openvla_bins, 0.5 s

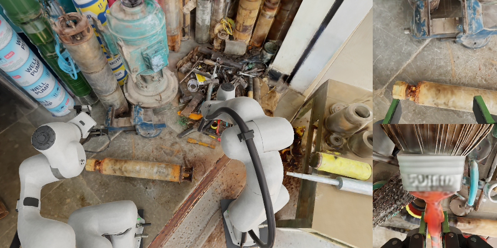R 207 -19 1296, 1 48 88, 98 17 -11, 14. L -409 39 910, -3 0 100, 100 -7 3, 86. Camera 1213, -2 -48 -88

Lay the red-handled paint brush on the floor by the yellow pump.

98 159 89 119 106 90 1 128 128 128 128 128 128 255
